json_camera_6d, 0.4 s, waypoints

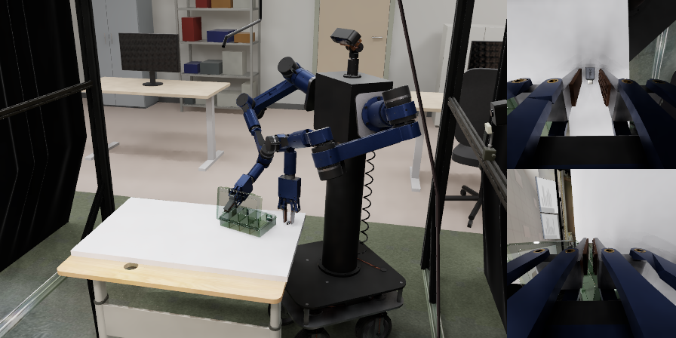R -108 164 2007, -47 60 -65, 12 77 63, 5. L 143 204 1953, 0 94 34, 89 15 -43, 24. Camera 882, 0 -94 -34
{"right": {"position": [-0.108, 0.164, 2.007], "rotation": [-0.876, -0.218, 0.430, 0.116, 0.770, 0.627], "gripper": 0.005}, "left": {"position": [0.143, 0.204, 1.953], "rotation": [0.461, -0.301, 0.835, 0.887, 0.153, -0.435], "gripper": 0.024}}

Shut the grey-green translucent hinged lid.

{"right": {"position": [-0.105, 0.165, 2.007], "rotation": [-0.878, -0.212, 0.429, 0.121, 0.769, 0.628], "gripper": 0.000}, "left": {"position": [0.143, 0.179, 1.945], "rotation": [0.460, -0.301, 0.836, 0.888, 0.153, -0.433], "gripper": 0.024}}
